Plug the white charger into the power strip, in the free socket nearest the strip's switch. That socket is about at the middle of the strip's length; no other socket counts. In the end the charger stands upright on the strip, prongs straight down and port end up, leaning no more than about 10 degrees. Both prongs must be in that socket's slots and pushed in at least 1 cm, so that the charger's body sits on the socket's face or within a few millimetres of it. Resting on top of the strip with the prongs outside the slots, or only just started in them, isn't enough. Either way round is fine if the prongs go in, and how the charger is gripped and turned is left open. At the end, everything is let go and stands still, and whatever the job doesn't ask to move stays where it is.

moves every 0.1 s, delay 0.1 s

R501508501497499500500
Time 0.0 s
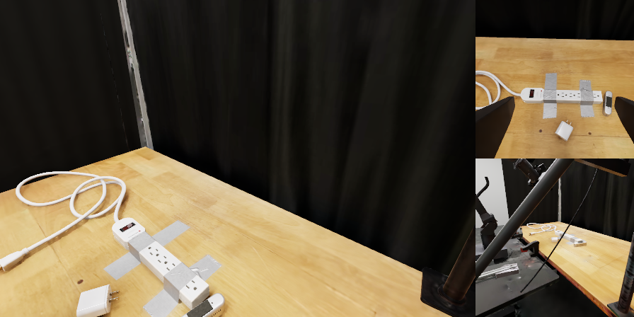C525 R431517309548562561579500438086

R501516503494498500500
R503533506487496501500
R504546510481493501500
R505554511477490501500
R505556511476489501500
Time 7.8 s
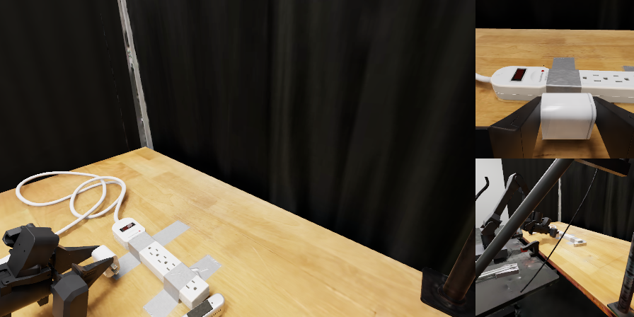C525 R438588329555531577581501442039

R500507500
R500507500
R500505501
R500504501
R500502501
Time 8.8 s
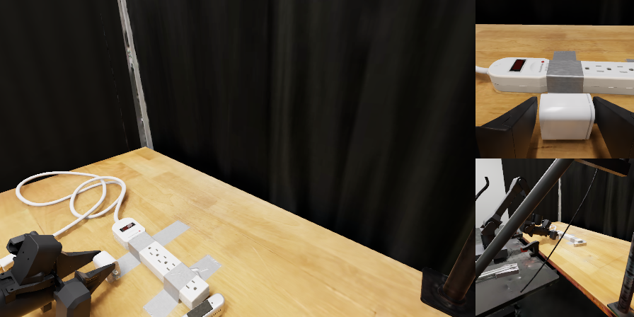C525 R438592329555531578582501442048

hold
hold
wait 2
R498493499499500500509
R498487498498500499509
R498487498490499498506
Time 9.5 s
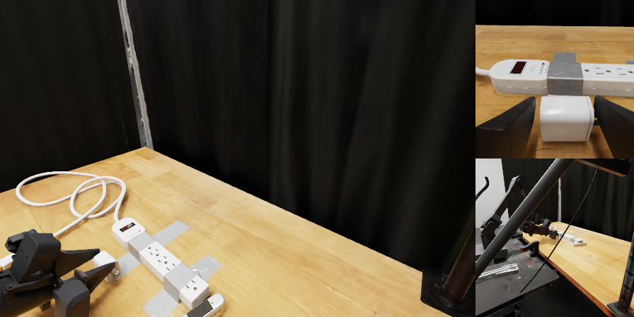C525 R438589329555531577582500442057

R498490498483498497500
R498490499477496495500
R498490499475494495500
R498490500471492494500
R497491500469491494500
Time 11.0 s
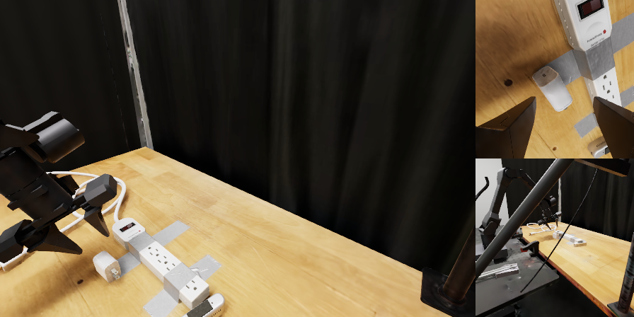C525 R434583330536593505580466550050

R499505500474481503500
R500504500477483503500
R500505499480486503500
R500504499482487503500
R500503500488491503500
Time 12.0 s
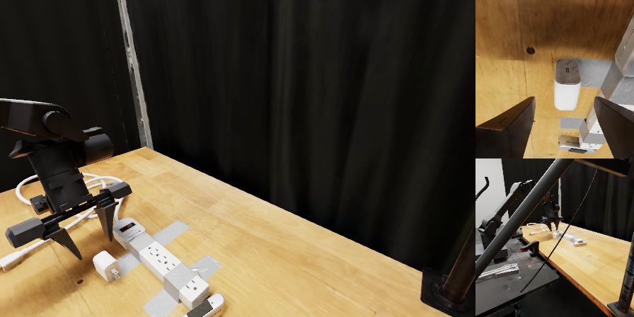C525 R434586330532591474558503582050

hold
R503509499500500500492
R507518498500500500492
R509521496
R508521495
R506515497
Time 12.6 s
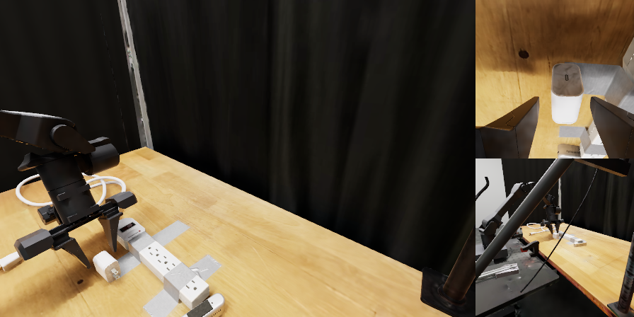C525 R437593328532591475558502582044

R504512497
R502507499
R502504499
R501502499500500500460
R500501499500500500460
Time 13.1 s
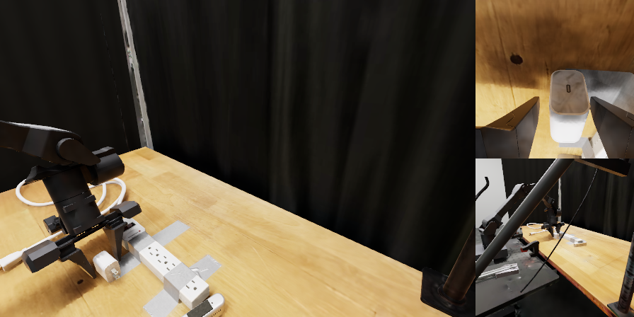C525 R438597328532591475558503582028

R501499500500500500472
R500501500500500500478
R500500500500500500478
R500500500500500500478
R500493501502501499490
R501486501504503498490
R500486501510509497490
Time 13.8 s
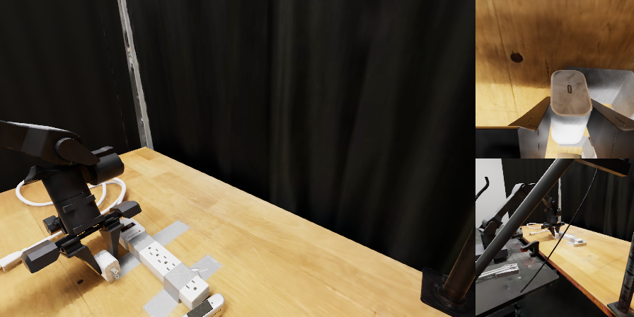C525 R438594328533591476559500581023

R500489501516513496490
R500490502520516495490
R500489503522518495490
R500489504526520496490
R500489505529521497490
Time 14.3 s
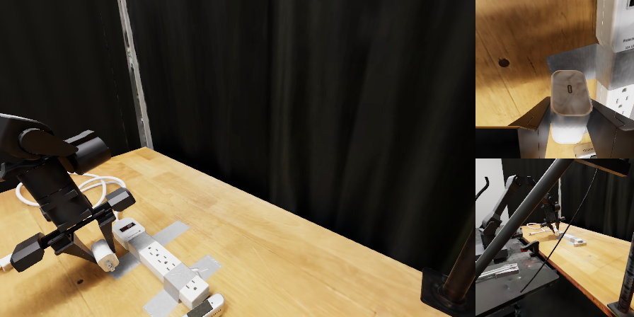C525 R438589329537593498577470556023

R500490505530522498490
R500490505530522499490
R501492505531521501490
R501492506532520502490
R501494505533519503490
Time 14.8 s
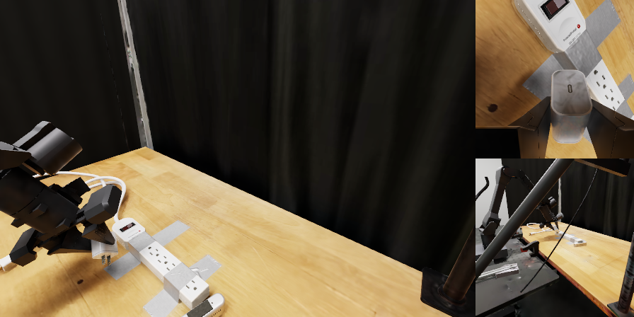C525 R439585331544584530588453502023

R501494506533518504490
R501496505533516505490
R501496505534515506490
R501496505533513507490
R501497505531511507490
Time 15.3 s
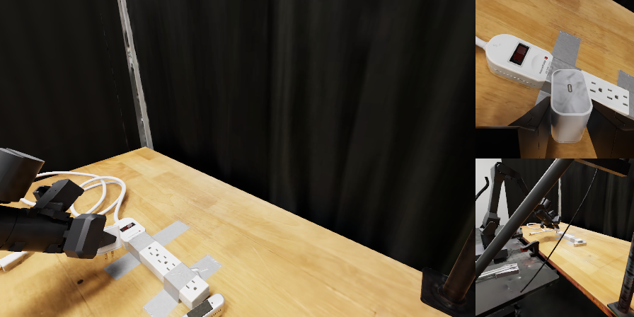C525 R439583334552562559584473453023

R501498504527509507490
R501499502524507506490
R500499501516504504490
R500500501510502503490
R500501501504501501490
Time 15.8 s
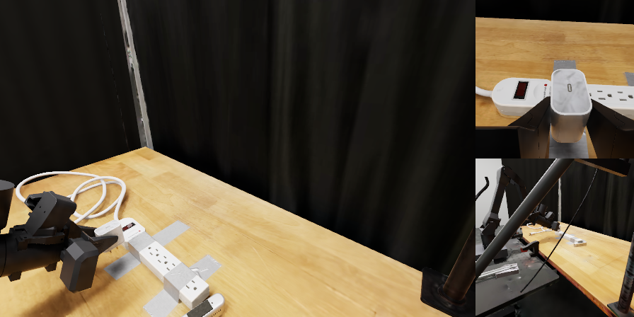C525 R440582335555543571579498439023

hold
hold
hold
R506499500
R512498501500501500490
R516498501
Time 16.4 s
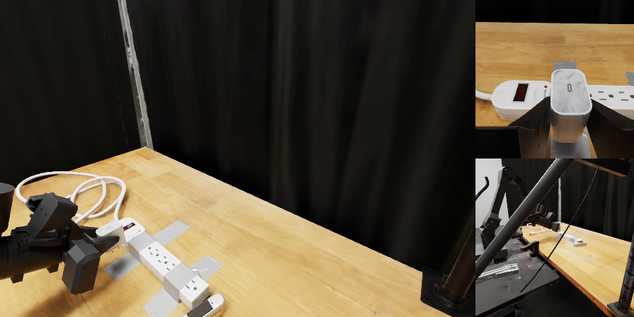C525 R442582335556543571578500438023

R515499502500502500490
R514498503
R511499501
R511499501
R513499502501501499490
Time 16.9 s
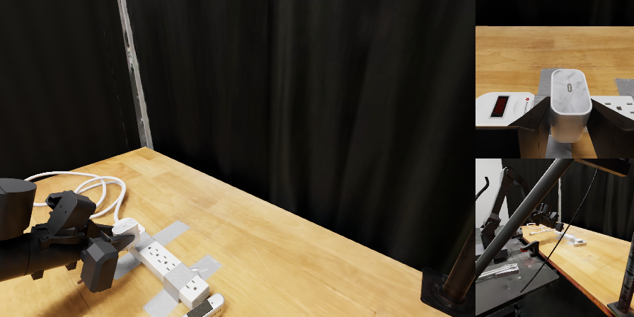C525 R449582336557543570577500437023

R514499503
R514499503
R512499502
R511501501
R512502501
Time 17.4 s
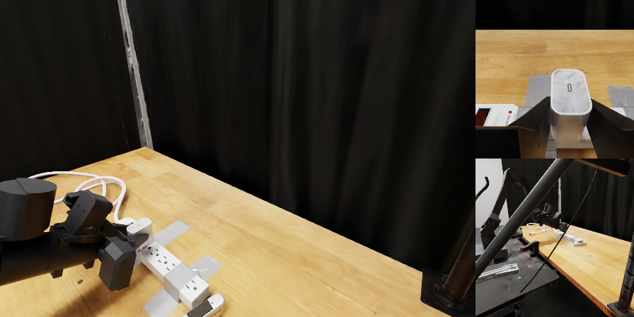C525 R455582336558542570577500436023

R510502501500500499490
R506503502
R503505502
R503505501
R501506500
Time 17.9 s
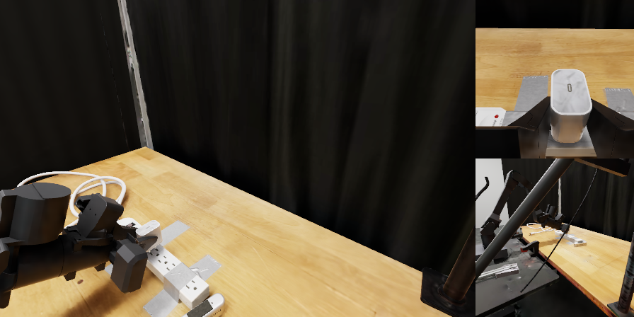C525 R458585337558542570577499436023

R500505500
R500506501
R499507500
R499507500
R499505499
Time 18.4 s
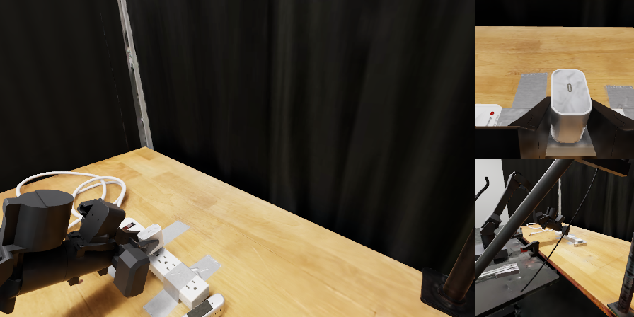C525 R458586337559540570577499436023

R500505499
R499507500
R499508499
R500508499
R499510499
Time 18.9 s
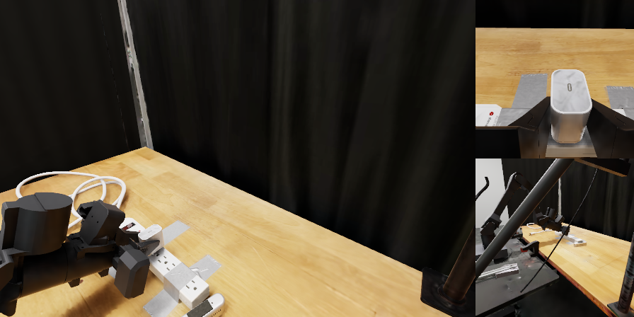C525 R459587337559539570577499436023

R499508499
R499509498
R499509498
R498510498
R498509499
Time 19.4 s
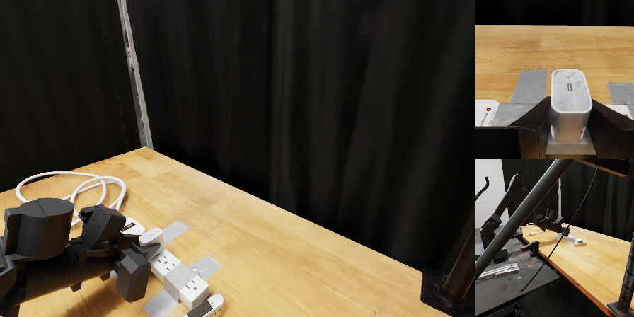C525 R459589337559539571577499436023

R498509499
R498510498
R499509498
R499508499
R499507499
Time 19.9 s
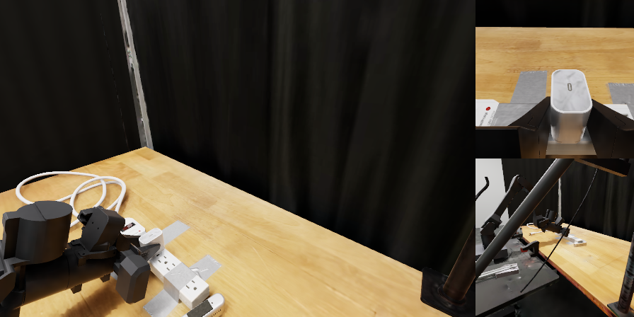C525 R459589337560537571577499436023

R498506499
R499508498
R498507500
R499508499
R499507499
R499501499499499501514
R499494499
R499498499498500501525
R499500500499500501509
R500499501500500500506
hold
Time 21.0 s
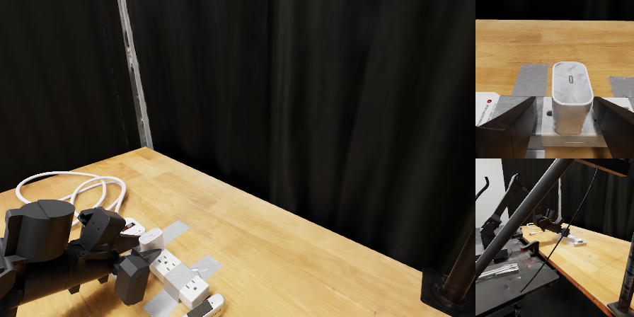C525 R458590336558542570577499437048

hold
hold
R495497494
R491493488
R483489479
R478485474
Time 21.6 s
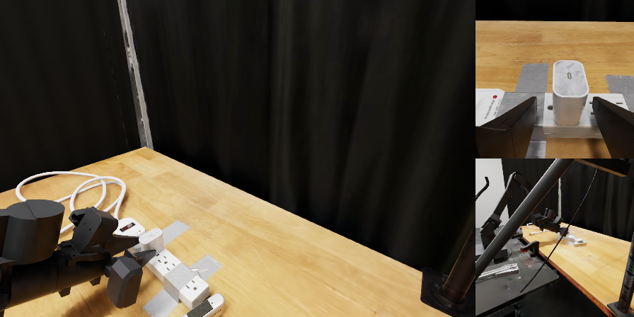C525 R454587332558541570577499437047

R478483473
R480482474
R485486481
R489492488
R496496495
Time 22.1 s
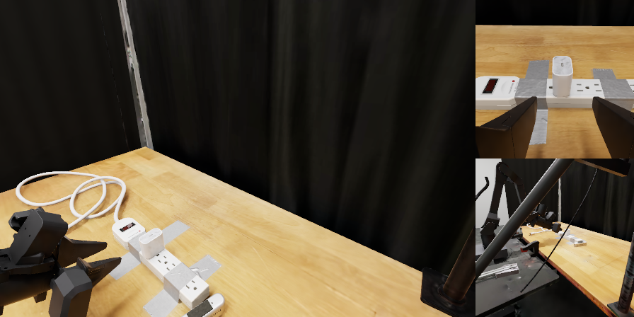C525 R446579322558541570577499436047

R498499498
hold
hold
hold
hold
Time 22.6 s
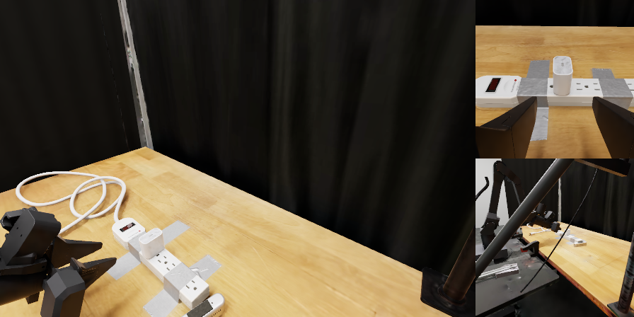C525 R445579321558541570577499436047

hold
hold
hold
hold
hold
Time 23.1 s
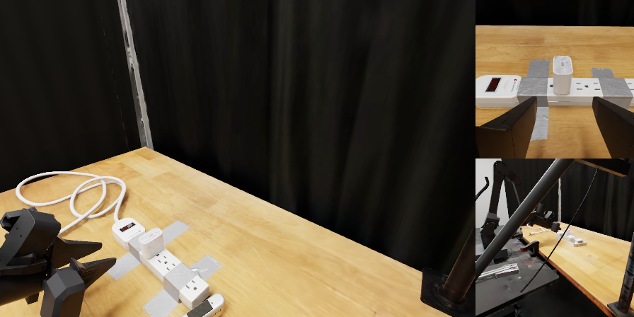C525 R445579321558541570577499436047

hold
hold
hold
hold
hold
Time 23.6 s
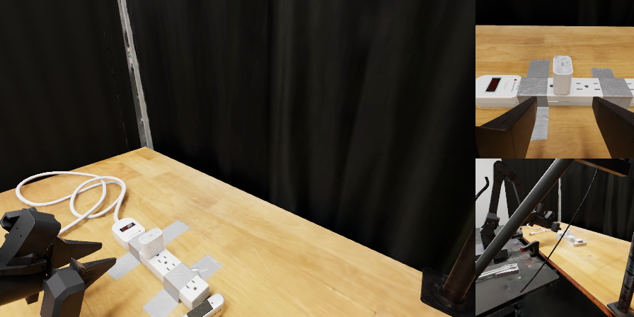C525 R445579321558541570577499436047

done
